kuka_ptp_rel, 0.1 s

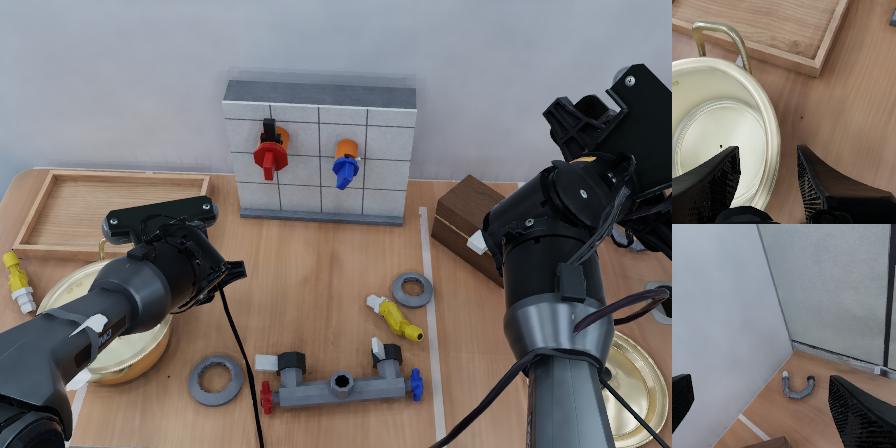R joints -9 58 -51 -59 41 87, 287 -301 314, 70 -62 -36, -72 -62 -32, 92. L joints -15 74 -33 39 42 -63, 257 190 88, 40 34 -85, 43 -89 -16, 40. Camera -133 -41 702, 64 4 -77, 6 -100 0

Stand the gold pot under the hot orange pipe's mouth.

L: PTP_REL {A1 -0.13, A2 -0.09, A3 0.07, A4 -0.04, A5 0.00, A6 -0.23}
L: GRIP(41.7)
